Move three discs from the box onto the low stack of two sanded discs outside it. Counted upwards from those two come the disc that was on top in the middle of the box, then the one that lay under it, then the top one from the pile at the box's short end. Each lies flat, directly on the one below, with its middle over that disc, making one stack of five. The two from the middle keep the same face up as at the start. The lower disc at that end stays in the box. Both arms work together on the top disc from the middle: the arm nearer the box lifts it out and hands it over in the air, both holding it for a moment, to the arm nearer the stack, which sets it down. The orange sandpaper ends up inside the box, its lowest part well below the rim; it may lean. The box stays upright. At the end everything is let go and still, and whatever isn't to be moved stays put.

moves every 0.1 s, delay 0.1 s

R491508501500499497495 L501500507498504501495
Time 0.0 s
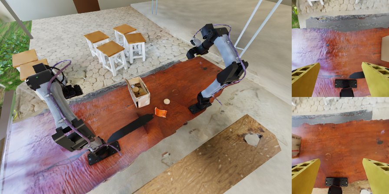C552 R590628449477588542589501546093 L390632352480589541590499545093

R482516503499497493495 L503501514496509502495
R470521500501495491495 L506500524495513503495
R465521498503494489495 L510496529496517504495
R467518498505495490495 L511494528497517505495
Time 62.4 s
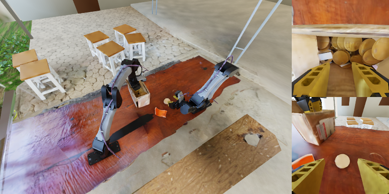C552 R549685388433533566570499571071 L480675410511599511544505410047

L503523507498500501500
L502524506
L502527506496500501500
L502531506496500502500
L503531506496500502500
L502532505495500502500
L501533504494500502500
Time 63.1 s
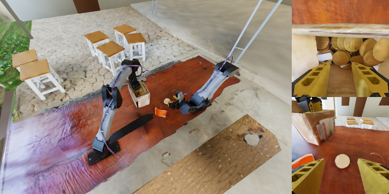C552 R549685388433533566570499571071 L480676410511599510544504410046

L501532504495500502500
L501530503495500502500
L501529502495500502500
L501530502495500502500
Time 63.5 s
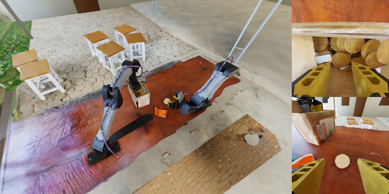C552 R549685388433533566570499571071 L480678410510599509544503410046

L501530502495500502500
L501530502495500502500
L500530502495500502500
L500530502495500502500
L500528501495500502500
L501522502496500501500
L501519502497500501508
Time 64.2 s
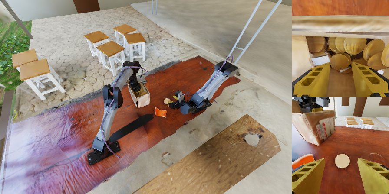C552 R549685388433533566570499571071 L480681410509599506544501410046

L501518503
L502516503
L502515504
L502515504
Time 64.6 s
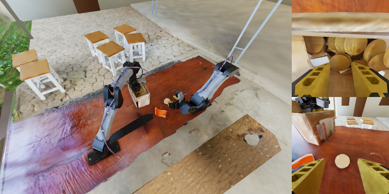C552 R549685388433533566570499571071 L480682410509599505544501410045

L501515504
L501514504
L502514504
L502514504
L502514504
L501514504
L502514504
L502512504
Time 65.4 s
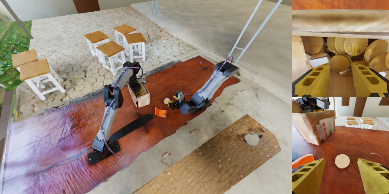C552 R549685388433533566570499571071 L480683410509600505544500410045

L502509503
L501507504
L501507504
L501507504
L502507504
L502507503
L502507504
L501507504
L501507504
L502496504502500499514
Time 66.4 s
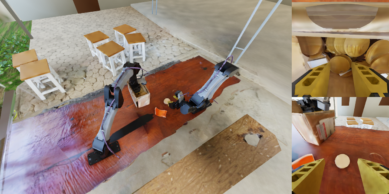C552 R549685388433533566570499571071 L480684410509600504544500410045

L502486504505500498500
L502487504505500498494
L502490503504500498487
L502489505504500498487
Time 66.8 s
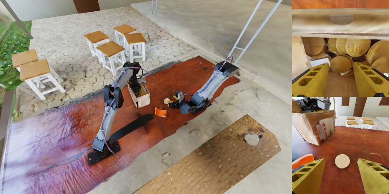C552 R549685388433533566570499571071 L480683410509599505544501410049

L503488508506500498494
L503490508505500498500
L503494508505500498500
L502498506503500499500
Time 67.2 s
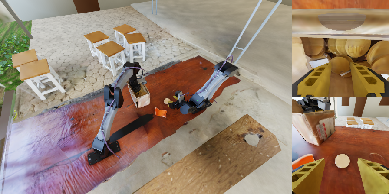C552 R549685388433533566570499571071 L480683410509599505544501410040

L501502504501500500500
L501504502
L501504503
L500507502499500501500
L500509501
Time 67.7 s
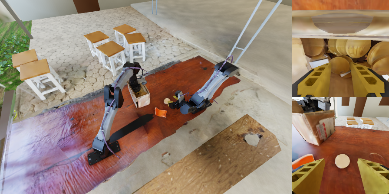C552 R549685388433533566570499571071 L480684411509599505544501410040

L500510501498500501500
L500512501
L499513501
L500513501
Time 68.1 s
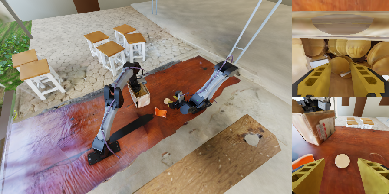C552 R549685388433533566570499571071 L480684411509599505544501410040

L500513501
L500513501
L499513500
L499513500
L499513500
L500513500
L500513500
L499513500
L499513500
L500513500
L500513500
L499513500
L499513500
L500513500
L500513500
L499513500
L499513500
L500513500
L500513500
L500513500
L499513500
L499513500
L499513500
L500513500
L500513500
L499513500
L500515498496500501500
L501518496495500501500
L502518495494500500500
L503517494494500499500
L503517492493500499500
L505517491492500498500
L505517489491501498500
L505517488491501497500
L506517487490501497500
L506517486490500497500
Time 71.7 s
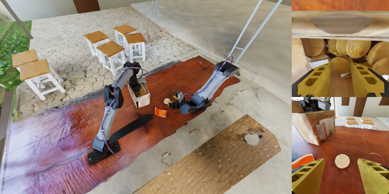C552 R549685388433533566570499571071 L480684411510599505544500410040

L506517486490500497500
L505517487490501498500
L505517487490501498500
L505517487491501498500
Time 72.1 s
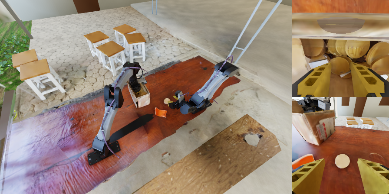C552 R549685388433533566570499571071 L481684410511599504544499410040

L504517487491500498500
L504517487491500499500
L504517487491500499500
L504517487491501499500
L504517487491501499500
L504517487491501499500
L504517487491500499500
L504517487491500499500
L505515487491501498500
L505514486491501497500
L506513485490501497500
L507512484490501496500
L507511484490501496500
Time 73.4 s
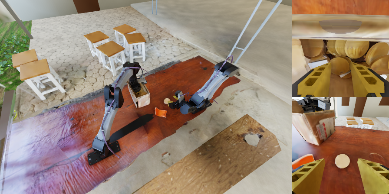C552 R549685388433533566570499571071 L481684410512599504544498410040

L506510485491501497500
L506509485491501497500
L505508485492501498500
L505507485492501498500
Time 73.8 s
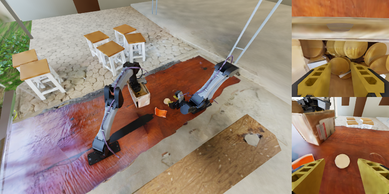C552 R549685388433533566570499571071 L481684410513599503544497410040

L505506486492501498500
L505505486493501498500
L505504486493501498500
L504505488494501498500
L504505488494501499500
L503505489494501499500
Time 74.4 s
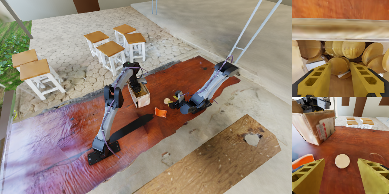C552 R549685388433533566570499571071 L482683409515599502544495410040

L503505489494501499500
L503505489494501499500
L503505489494501499500
L503505489495501499500
L502505490495500499500
L502505491495500500500
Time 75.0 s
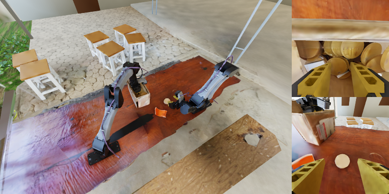C552 R549685388433533566570499571071 L482683409515599501544494410040

L502505491495500500500
L502505491495501500500
L502505491496501500500
L502505491496500500500
L502505491496500500500
L501507492496500500500
L501509492495501501500
L501510493495501501500
L501511493495500501500
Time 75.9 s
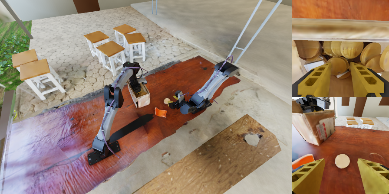C552 R549685388433533566570499571071 L482683409516599501544494410040

L501511493495500501494
L501511493495500501494
L501511493495500501500
L501511493496500501500
L501511494496500501500
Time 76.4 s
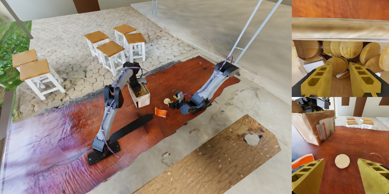C552 R549685388433533566570499571071 L482683408516599500544493410034

L501511494496501501500
L500510494496501501500
L501510494496500501500
L501510494496500501500
L501510494496500501500
L501510494496500501500
L500511494496500501494
L501510494496501501494
L501511494496501501500
L501510494496500501500
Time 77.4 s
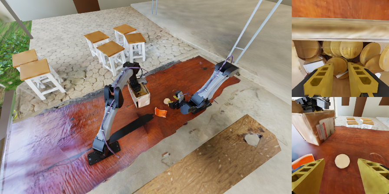C552 R549685388433533566570499571071 L482683408516599500544493410029

L501510494496500501500
L500510494496500501500
L500510494496500501500
L501511494496500501500
L501510494496500501500
L500511494496500501500
L501510494496501501500
L501511494496501501500
L500510494496500501500
L500511494496500501500
L500511494496500501500
L501510494496500501500
L501500496499500501500
L501489498502500500500
L501480500505500499500
L501471502507500498500
L500470503508500498500
L500468505509500498500
L497471510511499500525
L493475515512498502525
